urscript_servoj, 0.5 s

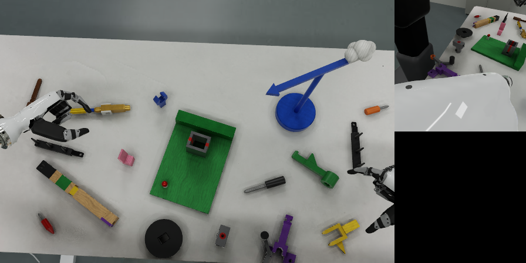R joints 42 -77 16 86 -71 3 44, 322 -299 154, -23 85 -48, 95 30 8, 95, tips -42 98 188, -33 204 188, -48 131 147, -67 136 137, -87 143 129. L joints -63 57 3 -69 36 -10 -20, 456 254 151, -2 -93 -38, 99 4 -13, 37, tips 17 105 196, 16 175 200, 28 130 154, 49 134 148, 71 139 144. Camera 195 9 956, 30 2 -96, 6 -100 0
servoj([0.7294, -1.3515, 0.2876, 1.5069, -1.2421, 0.0582, 0.7622]) # right
rq_move(0) # right
set_thumb([-0.042, 0.098, 0.188]) # right
set_index([-0.033, 0.204, 0.188]) # right
set_middle([-0.048, 0.131, 0.147]) # right
set_ring([-0.067, 0.136, 0.137]) # right
set_little([-0.087, 0.143, 0.129]) # right
servoj([-1.0969, 1.0025, 0.0490, -1.2087, 0.6240, -0.1670, -0.3412]) # left
rq_move(161) # left
set_thumb([0.017, 0.105, 0.196]) # left
set_index([0.016, 0.175, 0.200]) # left
set_middle([0.028, 0.130, 0.154]) # left
set_ring([0.049, 0.134, 0.148]) # left
set_little([0.071, 0.139, 0.144]) # left

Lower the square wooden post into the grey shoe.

servoj([-1.1543, 1.1305, 0.1590, -1.4613, 1.0526, -0.0024, -0.2652]) # left
rq_move(166) # left
